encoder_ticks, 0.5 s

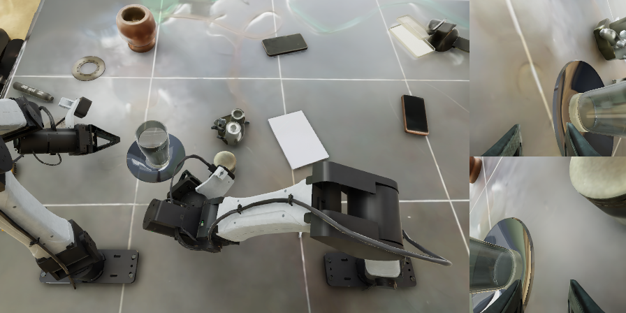R joints 82 118 68 -10 53 109, 196 103 52, 83 19 -52, -29 -66 -70, 33. L joints 28 104 50 -43 57 38, 295 309 52, 35 -77 -54, -28 -63 72, 32. Camera -84 25 720, 46 -4 -89, 1 -100 4
2976,3393,2826,1934,2646,3285,33,2368,3227,2619,1564,2699,2482,32

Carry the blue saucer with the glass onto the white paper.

2962,3418,2846,1950,2637,3268,34,2344,3217,2589,1620,2699,2437,32
